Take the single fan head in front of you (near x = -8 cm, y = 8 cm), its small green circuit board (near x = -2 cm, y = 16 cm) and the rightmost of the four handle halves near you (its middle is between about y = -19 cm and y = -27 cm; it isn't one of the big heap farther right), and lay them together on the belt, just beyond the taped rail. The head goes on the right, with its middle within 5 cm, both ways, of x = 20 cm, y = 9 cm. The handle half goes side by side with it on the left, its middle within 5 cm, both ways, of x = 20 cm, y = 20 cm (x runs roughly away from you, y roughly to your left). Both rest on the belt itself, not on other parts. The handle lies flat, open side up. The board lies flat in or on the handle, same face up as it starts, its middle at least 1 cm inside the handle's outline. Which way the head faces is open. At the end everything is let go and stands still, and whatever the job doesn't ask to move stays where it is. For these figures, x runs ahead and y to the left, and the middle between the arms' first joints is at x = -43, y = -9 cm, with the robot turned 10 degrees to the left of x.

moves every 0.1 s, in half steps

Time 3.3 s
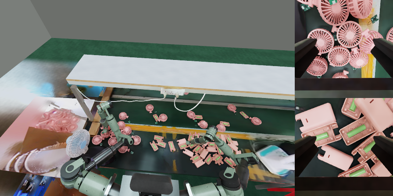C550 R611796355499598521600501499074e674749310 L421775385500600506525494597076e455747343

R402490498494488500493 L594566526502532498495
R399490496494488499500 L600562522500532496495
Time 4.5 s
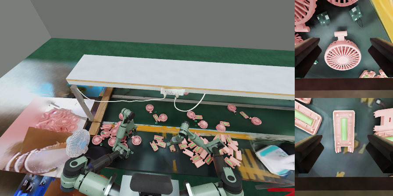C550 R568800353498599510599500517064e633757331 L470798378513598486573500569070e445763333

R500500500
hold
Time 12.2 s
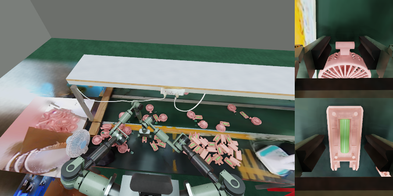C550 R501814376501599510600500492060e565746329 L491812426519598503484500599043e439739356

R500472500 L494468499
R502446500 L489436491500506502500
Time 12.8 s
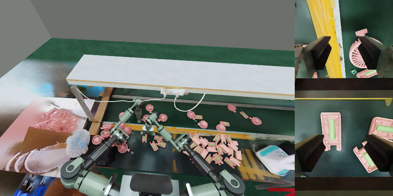C550 R511795373501600510600500492060e570747331 L490793414508600500522499598044e441737356

R606488477494500500500 L519492414508576521507
R610496475 L519502410510578521509
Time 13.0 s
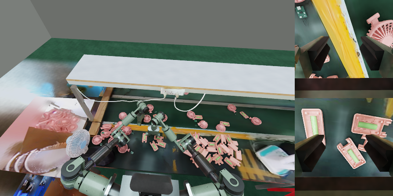C550 R522794370501600508600500492060e578751332 L492792405500600502550498586049e444740353

R608496475496500500500 L519502412512576521505
R608496475494500500500 L519504412516576519507e494544470
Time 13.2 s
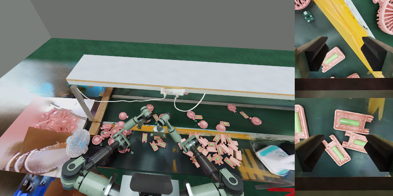C550 R534793368500600506600500492060e586755332 L495792395494599509574499567052e445745349

R608494475494500500500 L519502412519576514505e480546474
R608494475494502500500 L519504412521578510507
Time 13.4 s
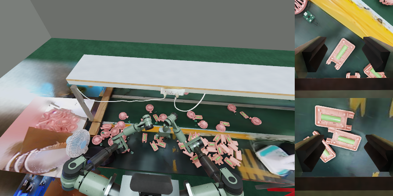C550 R543793366500600504600500493060e593758332 L497792388492598516587499549055e444748347

R608494477 L521504414521576508505
R599494478496500500500 L518516424521570506506
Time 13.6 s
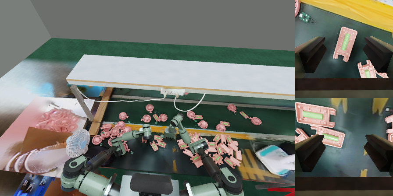C550 R557792362500600502600500492060e603761331 L500792376497596528599499514059e440755343

R589496479 L517528434520566502500
R561496487 L508536471510534501500e452516504
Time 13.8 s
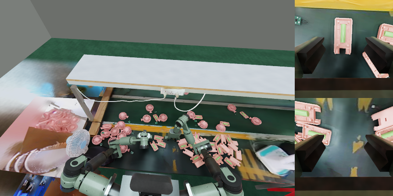C550 R565791360500600501600500492060e609762330 L501796370502594534600500493061e435758341

R539498491498500500500 L500538502502506500500e467498515
R518500495 L499518508
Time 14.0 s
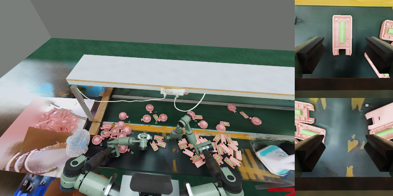C550 R568791360500600501600500492060e612762329 L501799371503594535600500492061e433758343

R506500500e510496505 L498504502
Re508494505
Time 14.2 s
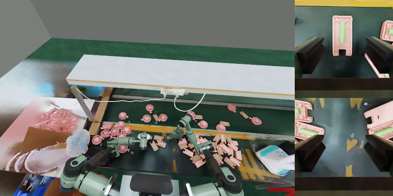C550 R569791359499600500600501492060e613762329 L501799371503593535600500492061e432758343

hold
hold
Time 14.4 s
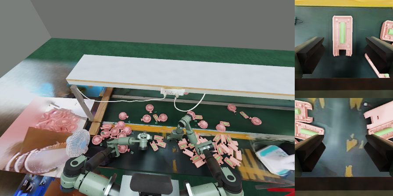C550 R569791359499600500600501492060e613762330 L501799371503593535600500492061e432758343

hold
L498514504
L495530508
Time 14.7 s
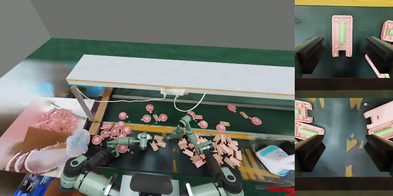C550 R569791359499600500600501492060e613762330 L501801372503594535600499492061e431759343

L495546514
L498560520e472508500
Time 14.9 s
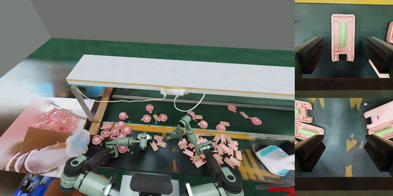C550 R569791359499600500600501492060e613762330 L501805373503593535600499492061e430760342

L497546514e476502506
L499526510
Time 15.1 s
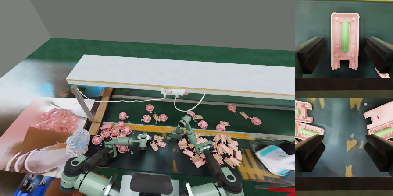C550 R569791359499600500600501492060e613762330 L501811376503593535600500492061e427760343

L501518508
L500516506
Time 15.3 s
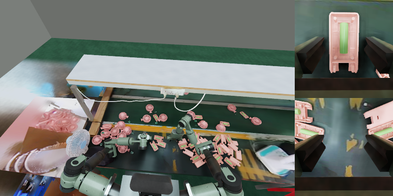C550 R569791359499600500600501492060e613762330 L501813376503594535600499492061e426760343

L500510502500502500475
L498502500500502500475
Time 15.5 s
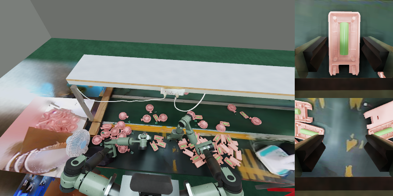C550 R569791359499600500600501492060e613762330 L501814376503594535600500492054e426761343

L498500500500500500482
L500500500500500500491
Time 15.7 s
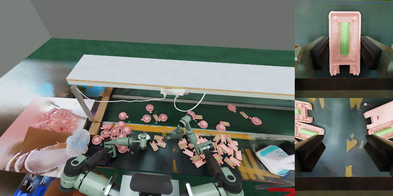C550 R569791359499600500600501492060e613762330 L501814377503594535600500492045e426761343

L500500500500500500491
L500500500500500500491
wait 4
L500486500
L500472500
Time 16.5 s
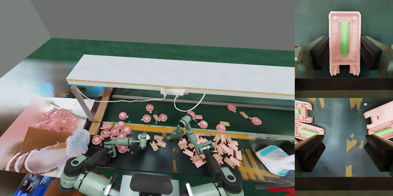C550 R569791359499600500600501492060e613762330 L500812376503594535600500492045e426760343

L495444512
L492420523
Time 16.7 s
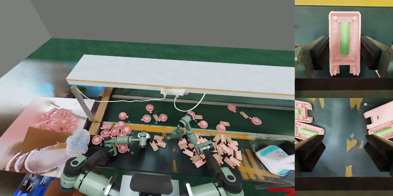C550 R569791359499600500600501492060e613762330 L500806377503594535600500492045e426758345

L477436560
L465460591
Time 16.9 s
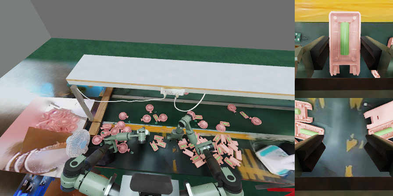C550 R569791359499600500600501492060e613762330 L498800382504594535600499490045e426754348

L457472606
L457478606
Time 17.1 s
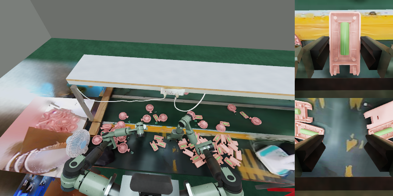C550 R569791359499600500600501492060e613762330 L492797396503594535600500491045e421749354

L455484606
L457490606
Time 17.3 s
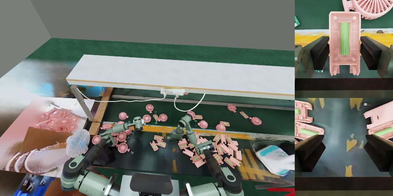C550 R569791359499600500600501492060e613762330 L487796408503594535600500491045e417746357

L457494606e485478517
L457496606e491478515
